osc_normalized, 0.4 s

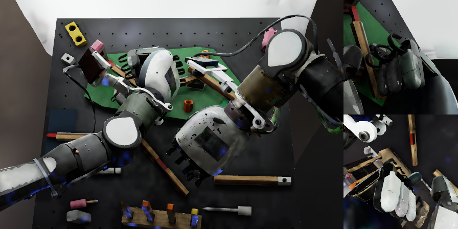R 386 -78 88, -26 -22 -94, 60 -80 2, 21, tips 41 94 65, 43 47 71, 23 74 2, 36 73 -13, 47 71 -29. L 556 66 54, 31 35 -88, 75 -66 1, 12, tips 35 -90 74, 32 -49 76, 25 -73 17, 41 -70 5, 56 -67 -8. Camera 153 -24 854, 38 1 -93, -4 -100 -3

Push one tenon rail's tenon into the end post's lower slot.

[0.001, -0.002, 0.000, 0.000, 0.000, 0.000, 0.43, 0.000, 0.000, 0.000, 0.000, 0.000, 0.000, 0.000, 0.000, 0.000, 0.000, 0.000, 0.000, 0.000, 0.000, 0.000, 0.004, 0.000, 0.002, 0.000, 0.000, 0.000, 1.00, 0.000, 0.000, 0.000, 0.000, 0.000, 0.000, 0.000, 0.000, 0.000, 0.000, 0.000, 0.000, 0.000, 0.000, 0.000]
